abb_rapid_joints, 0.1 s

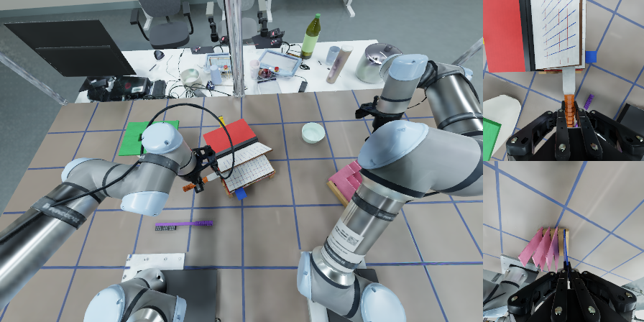R joints 66 -45 55 99 108 131, 481 -537 206, -44 -14 -89, 44 -89 -8, 3. L joints -103 -84 -117 -69 89 53, 378 149 206, 0 0 -100, -91 -41 0, 21. Camera 181 -34 810, 42 3 -91, -2 -100 -5
T_ROB_R: MoveAbsJ [65.5,-44.7,54.5,99.5,107.9,131.4], vmax, fine, tool0;
T_ROB_R: g_MoveTo 3.3;
T_ROB_L: MoveAbsJ [-103.1,-83.8,-117.2,-68.9,89.4,53.5], vmax, fine, tool0;
T_ROB_L: g_MoveTo 20.6;

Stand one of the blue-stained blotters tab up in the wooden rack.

T_ROB_R: MoveAbsJ [65.5,-44.4,54.9,99.0,107.9,131.4], vmax, fine, tool0;
T_ROB_R: g_MoveTo 0.0;
T_ROB_L: g_MoveTo 0.0;
